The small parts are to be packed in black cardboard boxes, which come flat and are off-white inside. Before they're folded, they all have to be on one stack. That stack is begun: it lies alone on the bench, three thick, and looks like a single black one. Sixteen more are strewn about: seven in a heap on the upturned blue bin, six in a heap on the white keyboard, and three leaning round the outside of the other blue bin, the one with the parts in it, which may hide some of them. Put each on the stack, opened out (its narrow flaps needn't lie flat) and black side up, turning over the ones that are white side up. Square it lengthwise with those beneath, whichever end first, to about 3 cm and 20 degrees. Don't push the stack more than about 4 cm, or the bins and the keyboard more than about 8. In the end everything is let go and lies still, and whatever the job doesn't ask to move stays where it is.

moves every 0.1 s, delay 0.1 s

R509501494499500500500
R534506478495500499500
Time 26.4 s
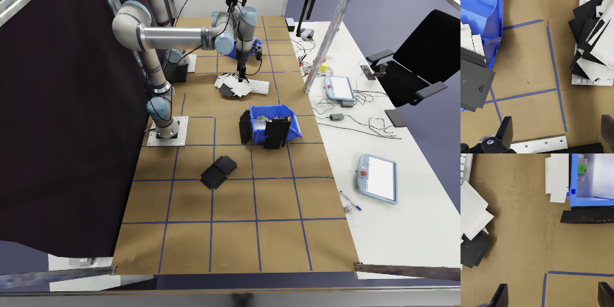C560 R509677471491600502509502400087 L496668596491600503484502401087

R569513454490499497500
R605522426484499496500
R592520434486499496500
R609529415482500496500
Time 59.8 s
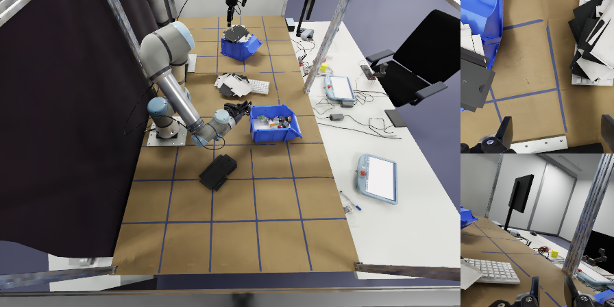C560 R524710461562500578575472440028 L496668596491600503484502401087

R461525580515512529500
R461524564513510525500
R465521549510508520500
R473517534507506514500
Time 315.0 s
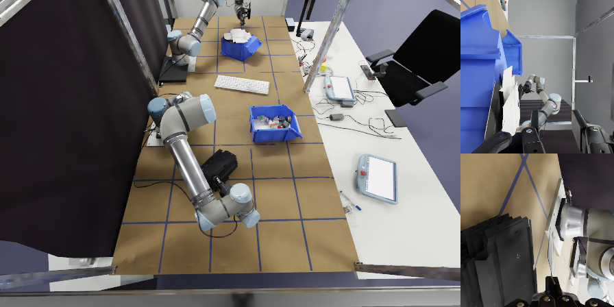C560 R473726341443537573472407525001 L525704689516492402504400509035

R501523501
R501519501
R501515501
R501511501
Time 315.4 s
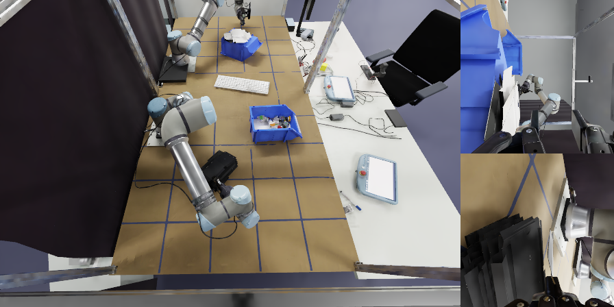C560 R473730341443537574472407525001 L525704689516492402504400509035

R501509500500500501527
R501508500500500501527
R501506500495500495527
R501504499490500489527
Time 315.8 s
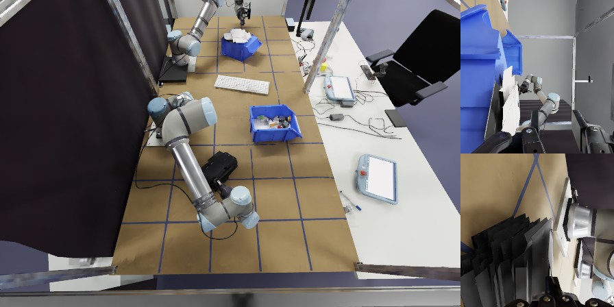C560 R473733341443537574472407525005 L525704689516492402504400509035

R505503496485500483519
R508501493481500479505
R512500489485500483500
R515499487489500488500
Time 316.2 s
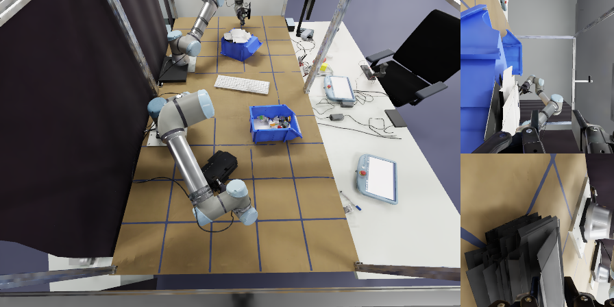C560 R474734340448551569461414534028 L525704689516492402504400509035

R516499486494500493500
R516499486497500497500
R516498486
R512500490
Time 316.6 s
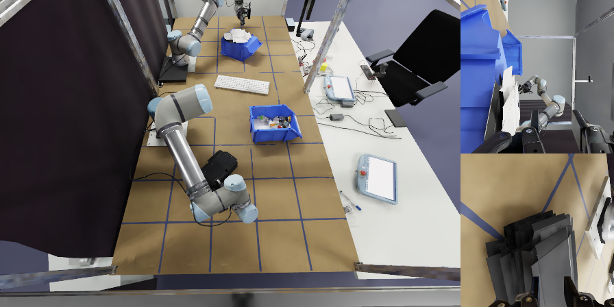C560 R478734337453559565455420540028 L525704689516492402504400509035

R509494492
R507488493
R507483494
R506480495
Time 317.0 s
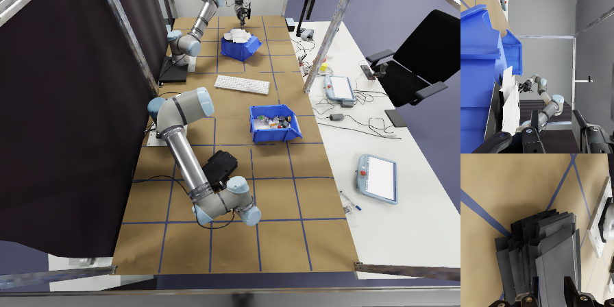C560 R480733335453559565455420540028 L525704689516492402504400509035

R506478495
R506477495
R505481496
R504486497
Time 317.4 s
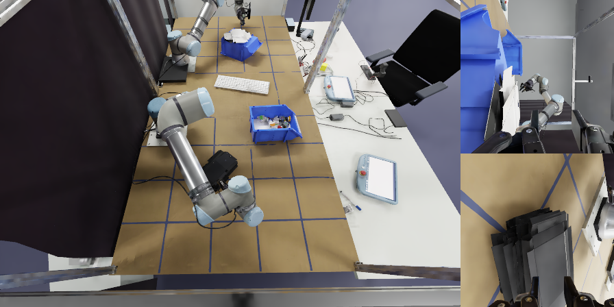C560 R481728334453559565455420540028 L525704689516492402504400509035

R503492498
R502496499
R501498500
hold
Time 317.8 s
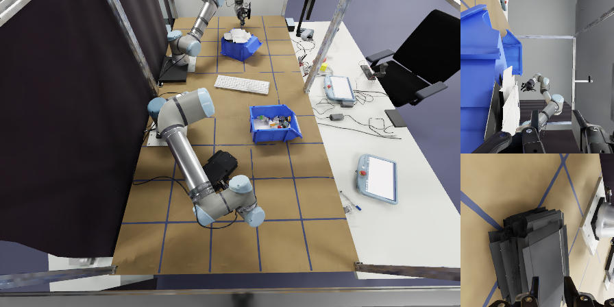C560 R482726333453559565455420540028 L525704689516492402504400509035

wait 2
R508497515502500500500
R527489556508498502500
R550477614516495504500
R546478607515495504500
R555464656522493508500
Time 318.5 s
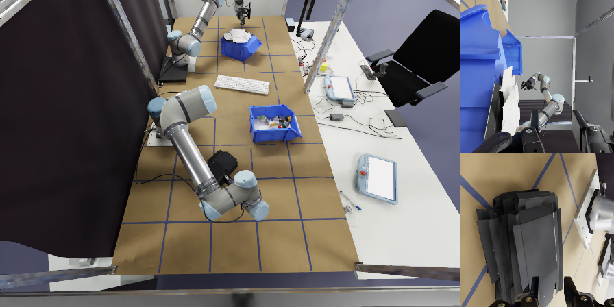C560 R488723344451555568455418534028 L525704689516492402504400509035

R540471623517495507500
R541457666522493513500
R528466629516495511500
R518473597512496508500
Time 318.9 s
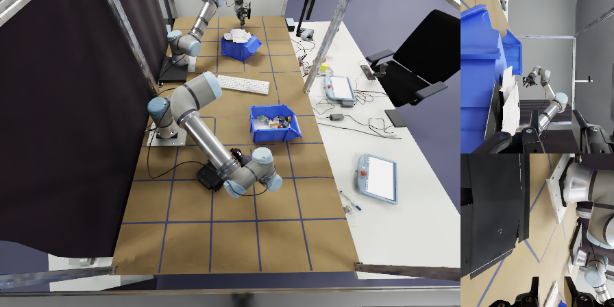C560 R499716378444540573460410518028 L525704689516492402504400509035

R515463626514495513500
R509471597511496510500
R506459633514495515500
R503467603511496512500
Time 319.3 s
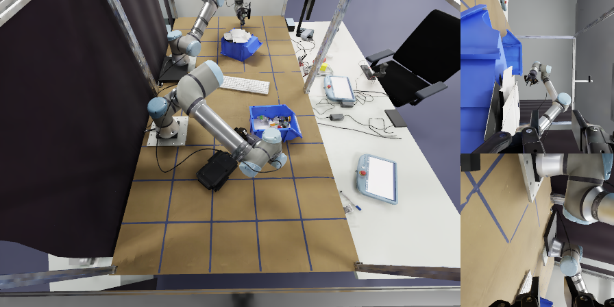C560 R504708406438526574468406506028 L525704689516492402504400509035

R498463614511496514500
R495468596509496513500
R495476571506497510500
R495484546504498507500
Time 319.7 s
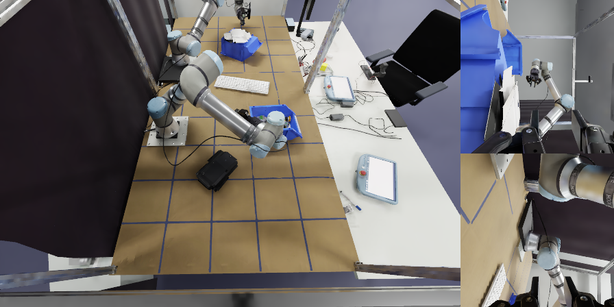C560 R504700432433512574479402496028 L525704689516492402504400509035

R497491525502499504500
R498495512
R499497506
R499498503
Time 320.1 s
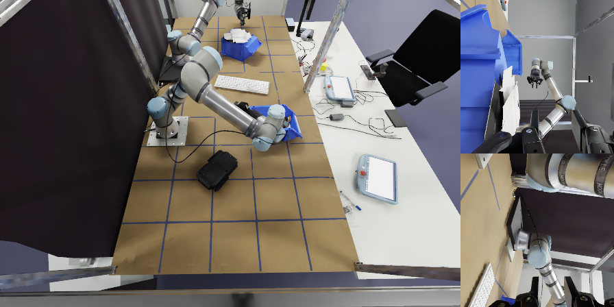C560 R503697441432507573483402494028 L525704689516492402504400509035

R499499501
hold
hold
hold
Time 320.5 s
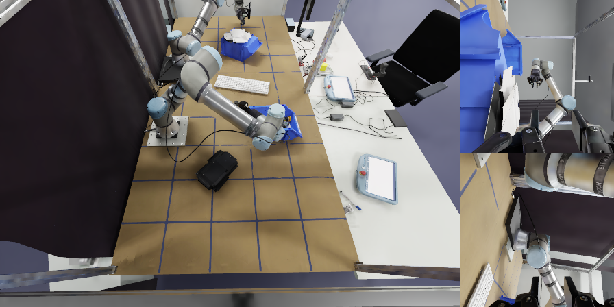C560 R503697441432507573484402494028 L525704689516492402504400509035

R501500502
R505500511500501500500
R511501525500503500500
R519501544501505500500
R526501563501507501500
R532502582502509502500
R537502600502511503500
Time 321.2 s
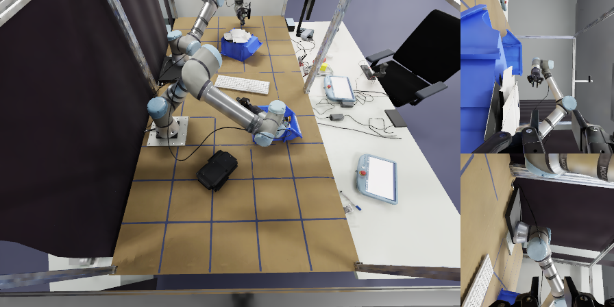C560 R507696451435506575483402494028 L525704689516492402504400509035

R540503616502513504500
R541504630502514504500
R532504603501511503500
R531504611501512504500
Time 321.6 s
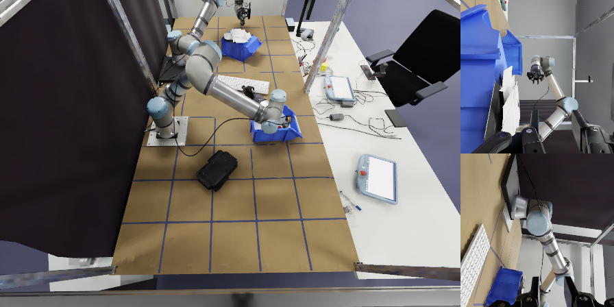C560 R516697477443504582485401494028 L525704689516492402504400509035

R529505621501513504500
R529507638501515505500
R522506612501513504500
R519508621500514505500
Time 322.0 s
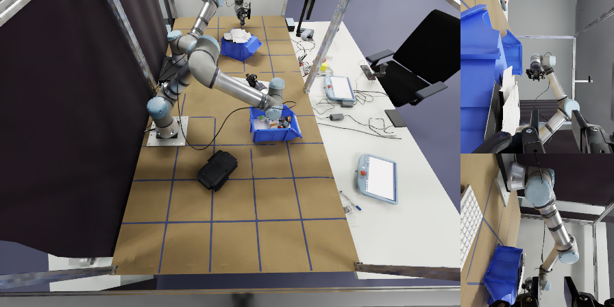C560 R523697506452501587487401495028 L525704689516492402504400509035

R515510628500515506500
R511509602500512505500
R508511613499513505500
R504513621499514505500
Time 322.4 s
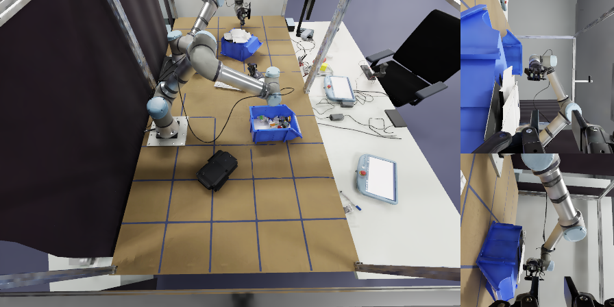C560 R526699534462500593491401496028 L525704689516492402504400509035

R499515633498516506500
R498513606498513505500
R493515608498514505500
R489517608497514504500
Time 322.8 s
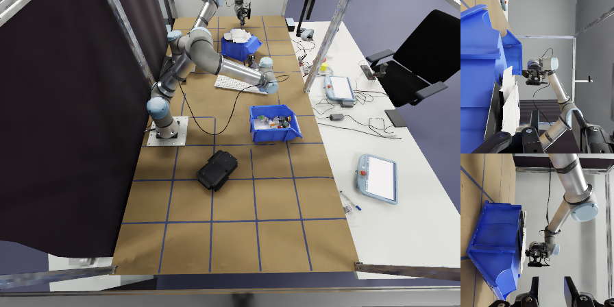C560 R527702563473499596495400498028 L525704689516492402504400509035

R483519612497515504500
R477522613496516505500
R473522608496515504500
R471523598496515504500
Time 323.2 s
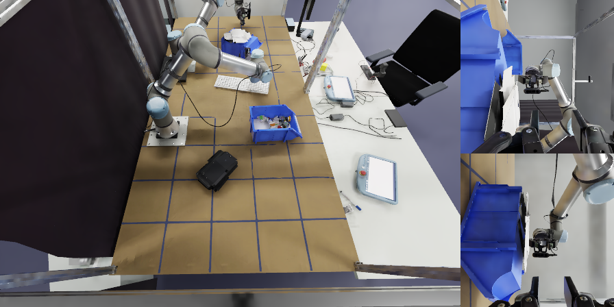C560 R523705589485501599498400501028 L525704689516492402504400509035

R470522586496513504500
R471521574496512503500
R474519560496510503500
R478516547497508502500
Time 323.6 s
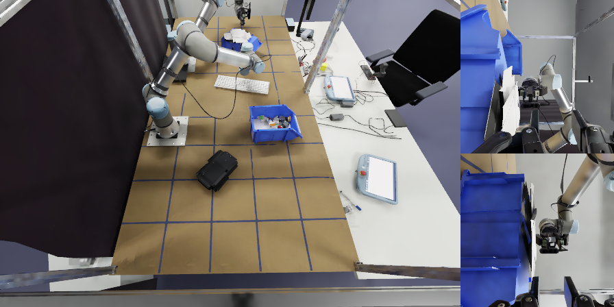C560 R516710611497504600501400504028 L525704689516492402504400509035

R483512533498506501500
R489509521499503501500
R494506512
R497505506
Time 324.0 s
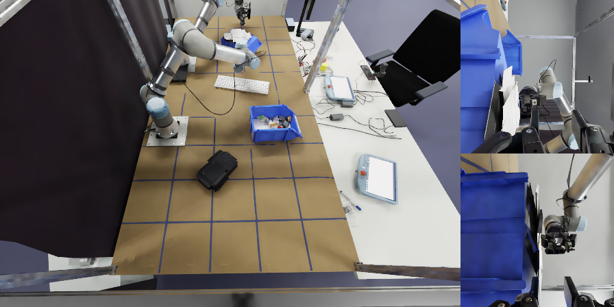C560 R511712620502506600502400506028 L525704689516492402504400509035

R499504503
R500503502
R500502501
hold
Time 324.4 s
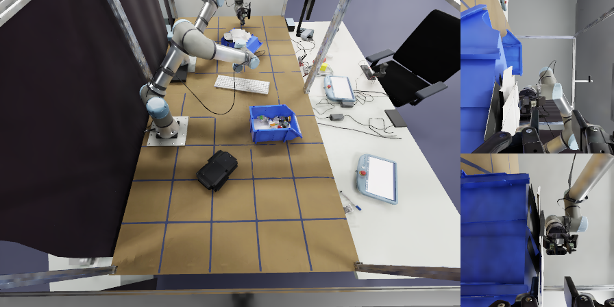C560 R511713621502506600503400506028 L525704689516492402504400509035

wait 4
R500500506499501500508 L499499502
R500500512499501500508 L499499504
R500500518499501500508 L498498506
R499500521499501499508 L498497507
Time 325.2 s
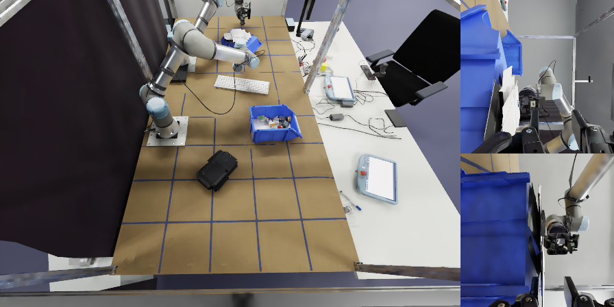C560 R511713622503506600503400506029 L525704689516492402504400508035

R499500522499501499505 L497498508
R499501522 L497498508
R500501523 L497498508
R500501523 L497498508
